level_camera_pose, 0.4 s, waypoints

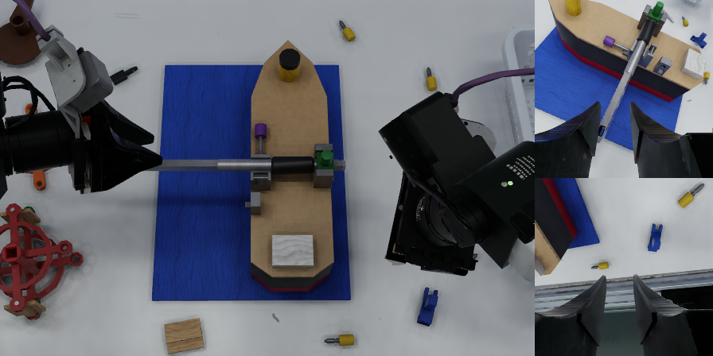R 165 727 199, -3 97 24, 97 8 -21, 28. L -127 693 314, 90 30 32, 38 -19 -91, 29. Camera 860, 1 93 37, 100 -1 0
R541682300497597524597508479028 L468673329590530532538481409029

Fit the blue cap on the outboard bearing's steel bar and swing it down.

R552693293503599517595503470028 L468671322594513532534489407029
